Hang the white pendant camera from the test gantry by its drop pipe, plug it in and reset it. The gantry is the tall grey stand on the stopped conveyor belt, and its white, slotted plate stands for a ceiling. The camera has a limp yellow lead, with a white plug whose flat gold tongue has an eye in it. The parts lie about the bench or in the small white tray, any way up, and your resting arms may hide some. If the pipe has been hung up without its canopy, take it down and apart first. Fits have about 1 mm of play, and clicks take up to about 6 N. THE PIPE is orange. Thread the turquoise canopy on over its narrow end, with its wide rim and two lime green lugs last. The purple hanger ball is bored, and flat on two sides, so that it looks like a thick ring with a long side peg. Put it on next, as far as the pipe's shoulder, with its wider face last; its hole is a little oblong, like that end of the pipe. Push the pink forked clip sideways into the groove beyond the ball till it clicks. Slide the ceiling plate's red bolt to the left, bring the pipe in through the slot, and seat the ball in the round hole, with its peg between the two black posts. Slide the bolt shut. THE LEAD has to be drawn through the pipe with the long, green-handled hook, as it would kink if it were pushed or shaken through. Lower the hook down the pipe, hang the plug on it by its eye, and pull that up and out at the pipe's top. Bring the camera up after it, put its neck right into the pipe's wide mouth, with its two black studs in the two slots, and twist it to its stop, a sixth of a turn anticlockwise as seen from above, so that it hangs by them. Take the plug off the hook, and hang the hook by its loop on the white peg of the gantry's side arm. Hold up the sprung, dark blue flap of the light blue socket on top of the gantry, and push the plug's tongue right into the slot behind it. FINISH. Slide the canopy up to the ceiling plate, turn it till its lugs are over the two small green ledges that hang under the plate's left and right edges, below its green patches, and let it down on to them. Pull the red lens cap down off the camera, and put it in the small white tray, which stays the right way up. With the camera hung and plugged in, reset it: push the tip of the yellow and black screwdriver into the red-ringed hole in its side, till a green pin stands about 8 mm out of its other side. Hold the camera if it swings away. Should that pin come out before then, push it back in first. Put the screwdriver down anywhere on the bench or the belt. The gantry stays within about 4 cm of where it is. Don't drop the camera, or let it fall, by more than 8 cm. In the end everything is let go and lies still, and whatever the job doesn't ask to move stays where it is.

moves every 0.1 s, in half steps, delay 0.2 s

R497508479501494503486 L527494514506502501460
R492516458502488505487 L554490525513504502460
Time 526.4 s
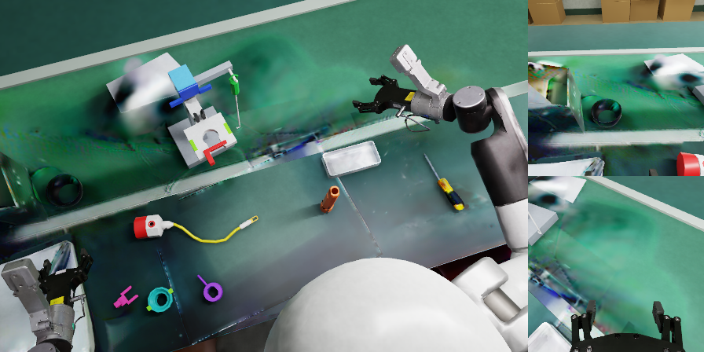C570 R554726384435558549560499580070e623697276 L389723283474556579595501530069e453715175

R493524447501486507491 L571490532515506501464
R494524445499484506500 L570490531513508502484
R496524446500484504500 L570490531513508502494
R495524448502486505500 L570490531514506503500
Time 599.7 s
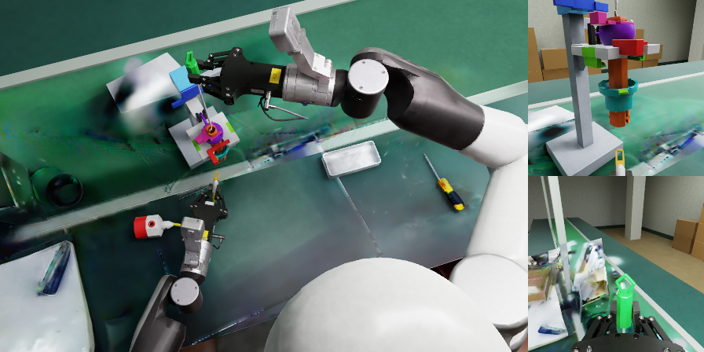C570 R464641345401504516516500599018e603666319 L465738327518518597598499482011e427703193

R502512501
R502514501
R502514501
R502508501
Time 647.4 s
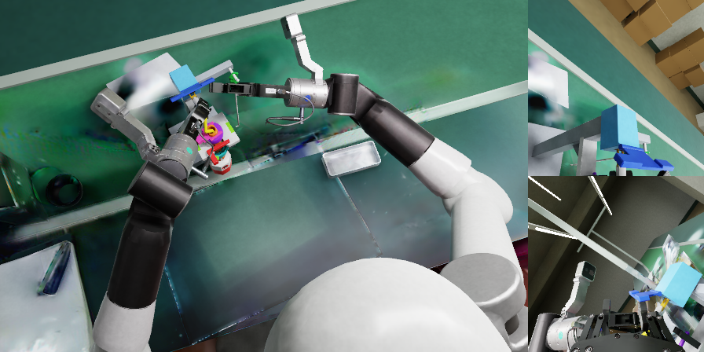C570 R469672356403476494476584549034e593695309 L463685354512552585560429536012e432692235

L493500510
L493500510
L493500510e489486504
L495500506e490488502
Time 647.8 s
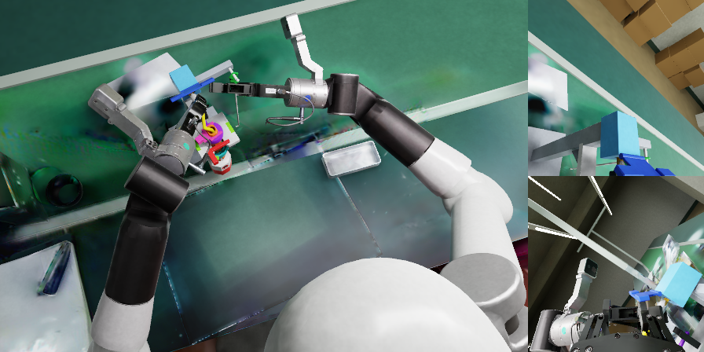C570 R469672356403476494476584549034e593695309 L461685356512552585560429536012e432690236

L495500502
L495500502
L495500502
L495500502
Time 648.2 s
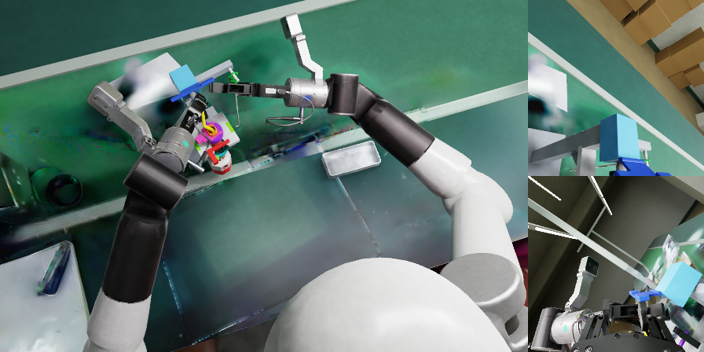C570 R469672356403476494476584549034e593695309 L461685357512552584560429535012e431689237

L495500502
L496500500
L496500500
L496500500
L495500502
L495500502
L496500500
L496500500
L496500500
L496500500
L496500500500498500514
L496500500500498500511
L497500501500498500509
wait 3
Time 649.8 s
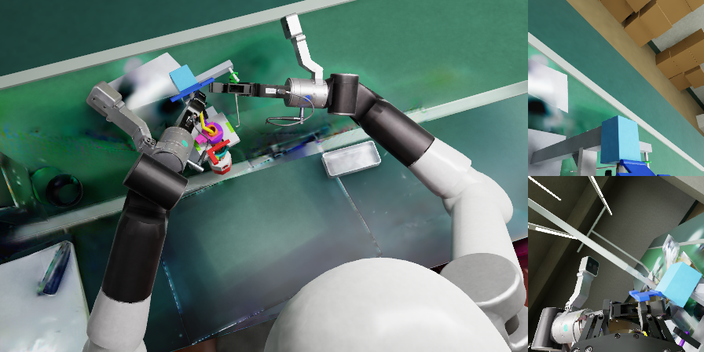C570 R469672356403476494476584549034e594694309 L461685357511552585560429536021e430689236

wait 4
R526516497505500498534 L498488472503500504539
R549530496512502495534 L497478445504500509539
R554536500511504492524 L496476442504500509527
R535546488519506489507 L502496447507498517508
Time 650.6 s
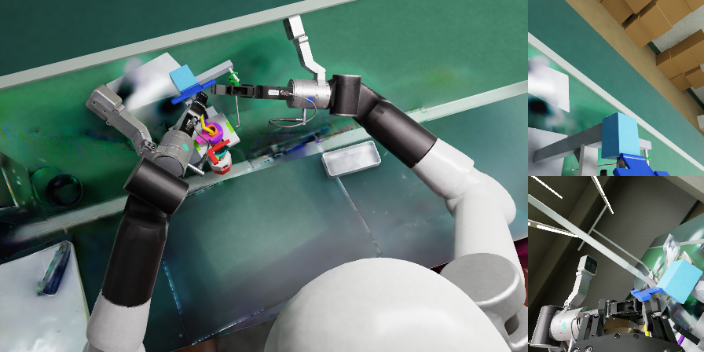C570 R472673355403477493476583551053e596694308 L461684353510552585561430536043e430690235

R517558479528508485500 L506514447513498527500
R512564472531506482500 L517532444513500531500e477514444
R510564471531506482500 L519534445512500530500e478510446
R510564471531506482500 L517536448511500532500
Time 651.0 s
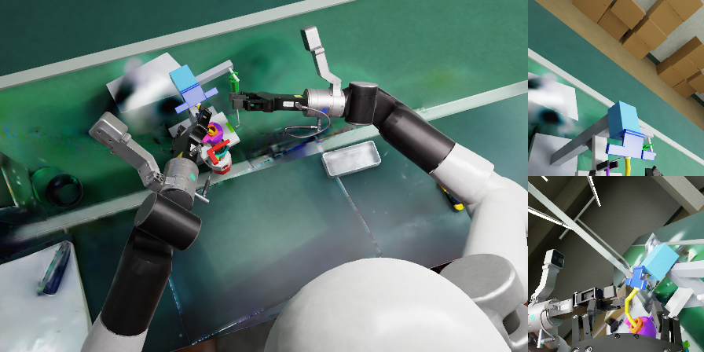C570 R478682353401486495486574565068e604692305 L460683343500546589571437532060e426693226

R510566471530506481500 L519538454512500530500
R511566474530508481500 L520544461512500530500
R511568474531508482500 L521548463512500530500
R508574475531506482500e519504480 L522556473512500530500
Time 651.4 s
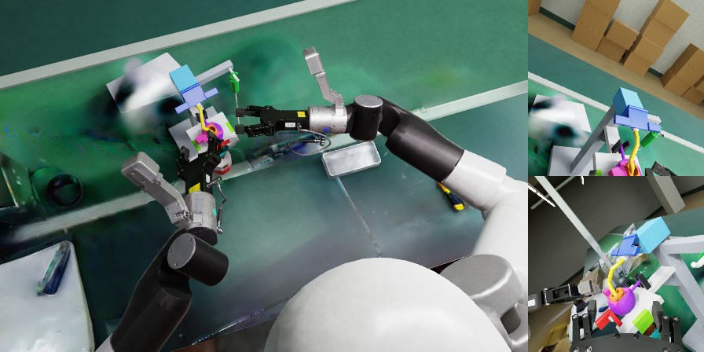C570 R479694348400498499498558582068e610690302 L462689334489535593583452528060e423695217

R505578476530506481500e513508479 L522560482512500530500
R503576481526508484500 L520566492508500529500
R499578484526506484500 L518570500506500528500e527530487
R498560486517502488500 L516552504504500518500e525526490
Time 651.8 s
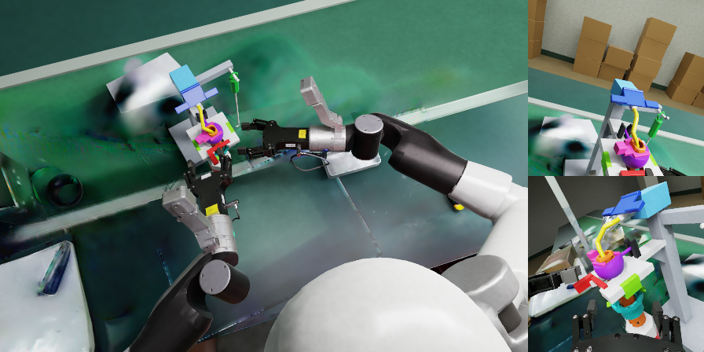C570 R480708345401510506509536593068e613691299 L465698329480521596592469526060e425699211

R496558491516502490500 L516554504504500515500
R495568497522506488500 L513548509508500520500
R495570493517506488500 L516556508506500519500
R496546494508502493500 L511536505503500513500
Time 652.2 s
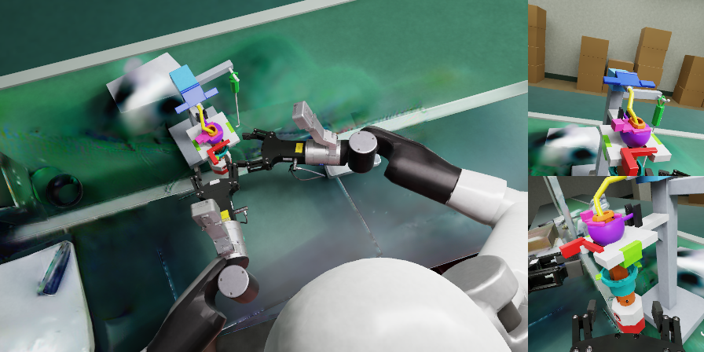C570 R480720343402517511515519597068e613692298 L467707330476512596595483525060e429703210

R497538496507502495500 L511530505502500510500
R498538499510502494500 L509526505504500511500e518514500
R497538496509502496500 L510530503502500510500e519514498
R497532496507502495500e492516489 L505524503502500505500
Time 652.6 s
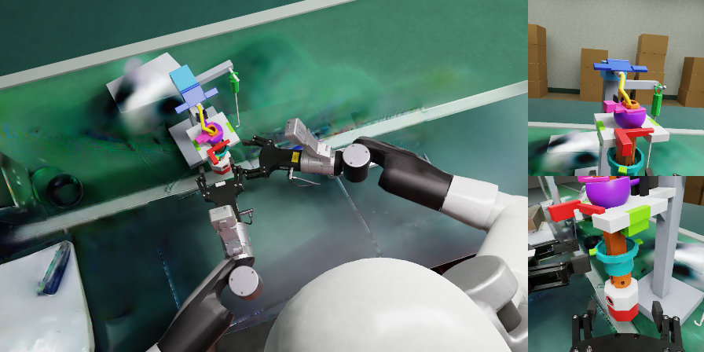C570 R479729343403521516518510598068e611695297 L468713332475506597596491526060e432705211

R498528495504500496500 L505518503502500505500
R500520500504502497500 L508516502
R500518500504502497500 L508514502500500504500
R499518497504500497500 L504512502502500505500
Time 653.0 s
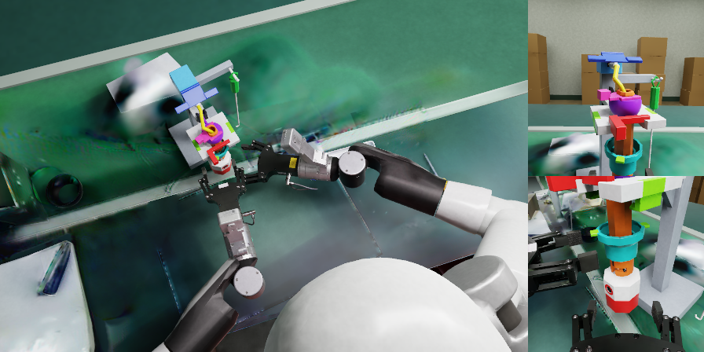C570 R479735343404522518519504598068e610698295 L469717333474503597596495526060e434707211

R499520497504500497500 L504514502
R499518497504502497500 L505514503500502504500
R499512497 L506508501
R500508496 L504506500
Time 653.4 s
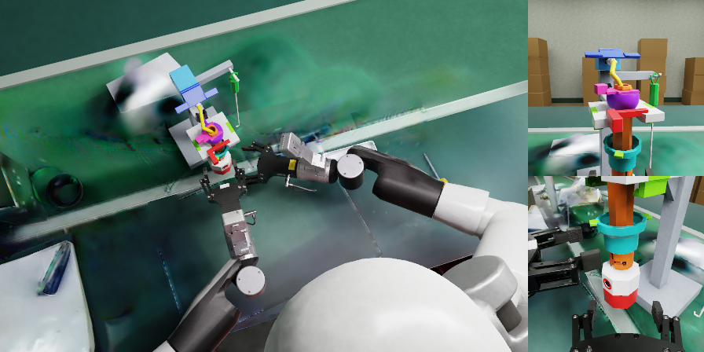C570 R478737343405523519520501598068e609698295 L469719333474501596596498526060e435707212

R501506498 L503502499
R501506498 L503502499
R502506496 L504502500
R501504498 L504502500
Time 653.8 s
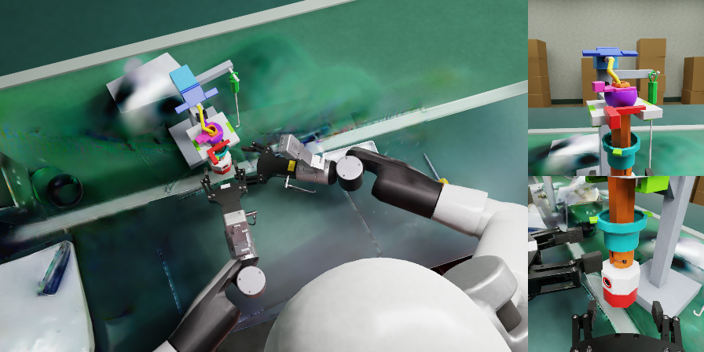C570 R478738343405523520521501598068e609699295 L470720333474501597597499526060e435707212

hold
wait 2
L494498517502508501500
L490498533502516501500
L478498534501514503500
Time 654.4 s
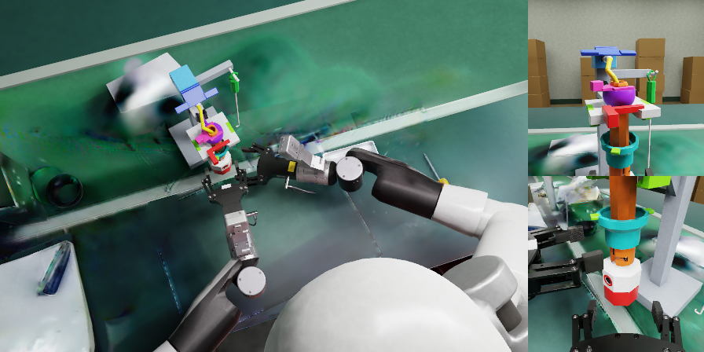C570 R478739343405523520520501598068e609699295 L471720334476500597597499524060e435707212

L483496521502506501500
L487496516
L493498519
L495496520500502500500
